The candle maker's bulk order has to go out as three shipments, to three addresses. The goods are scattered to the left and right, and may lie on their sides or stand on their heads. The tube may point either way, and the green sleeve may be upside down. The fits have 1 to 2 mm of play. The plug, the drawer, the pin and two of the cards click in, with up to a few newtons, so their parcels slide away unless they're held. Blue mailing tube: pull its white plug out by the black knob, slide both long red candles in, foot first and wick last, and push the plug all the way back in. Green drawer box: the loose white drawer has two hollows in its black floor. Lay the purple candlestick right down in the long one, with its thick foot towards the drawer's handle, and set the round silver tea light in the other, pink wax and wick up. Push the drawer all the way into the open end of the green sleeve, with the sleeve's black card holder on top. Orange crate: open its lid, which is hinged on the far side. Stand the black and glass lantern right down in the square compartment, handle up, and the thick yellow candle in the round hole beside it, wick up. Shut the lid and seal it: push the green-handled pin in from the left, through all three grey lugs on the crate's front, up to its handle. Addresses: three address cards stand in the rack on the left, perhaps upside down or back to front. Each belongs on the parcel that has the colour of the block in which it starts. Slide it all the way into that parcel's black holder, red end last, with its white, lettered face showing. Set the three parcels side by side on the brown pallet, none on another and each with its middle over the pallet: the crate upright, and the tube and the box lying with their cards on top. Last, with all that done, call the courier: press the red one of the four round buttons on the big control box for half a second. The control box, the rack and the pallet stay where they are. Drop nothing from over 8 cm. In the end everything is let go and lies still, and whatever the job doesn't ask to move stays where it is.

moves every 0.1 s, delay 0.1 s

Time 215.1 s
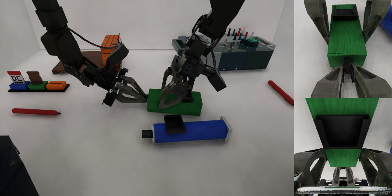C536 R509578348458591506513500599057 L498578349587548489488500401009

L514499499
L516500497
R499500498 L517499496
R497500498 L516499496
R497500498 L500500500500500500492
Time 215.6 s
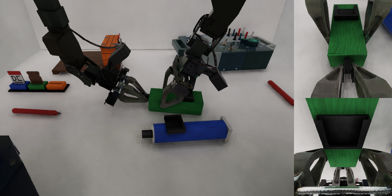C536 R510578349458591506514500599057 L499578350587548491490500401009

R497500497
R497500497
R497500497 L502500501
R497500498500500501514 L502500501500500500514
R496501497500500501512 L501499500501500500514
R501494496500500500508 L496497500500501500511
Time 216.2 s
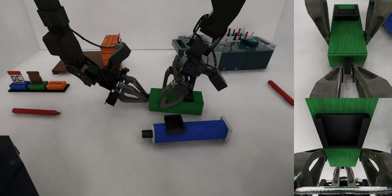C536 R509578348457590506513500599067 L500578350587548491490500401020

R508488498 L489495502
R514477499 L476489504
R517470500 L464485507
R519467501 L458480509500498508500
R521467502 L456478511501497516500
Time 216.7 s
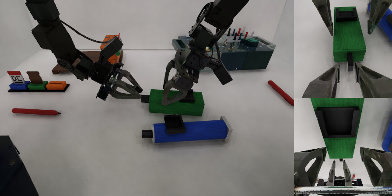C536 R512570346458590505512500599067 L491572352586550490489500401021

R516478502 L456483511502498519500
R510489503 L456489512502499517500
R507497504 L455493512502498516500
R506498505 L467497510501498511500
R506498504 L467497511502499510500
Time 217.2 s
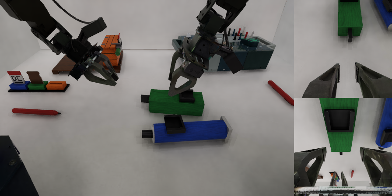C536 R514565345458590505512500599067 L475565355572569492491498400021

R506498504 L462497513502499512500
R505498503 L456495518502498513500
R502498502 L466496515502498510500
L465498514502499510500
L461497516502499511500
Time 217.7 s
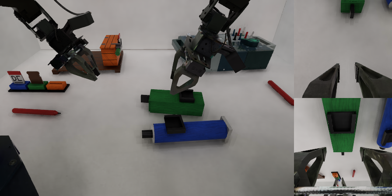C536 R516564346458590506513500599067 L461564358560579492491497400021

L456496518502498513500
L465496514502498510500
L465497514503498510500
L461497515503499511500
L454496518503498513500
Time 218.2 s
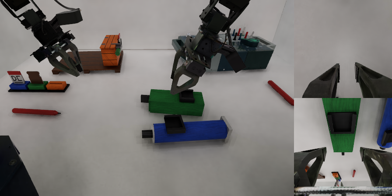C536 R516564346458590506513500599067 L447562362547588494492497400021

L464497515502498510500
L464497514502498510500
L460498515502498512500
L453498517502498513500
L464498514502498510500
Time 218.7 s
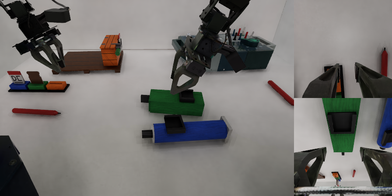C536 R516564346458590506513500599067 L433561366533594495494497400021

L464500513502498510500
L462501513502498512500
L461502513501498512500
L465503512501498510500
L475504509501498507500
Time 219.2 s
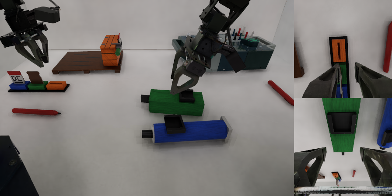C536 R516564346458590506513500599067 L420559370518598497495498400021

L478505507501498507500
R500501501 L479507507501498507500
R499501501 L481507507501498507500
R499501500 L482507507501499507500
R499501500 L483505507501499506500
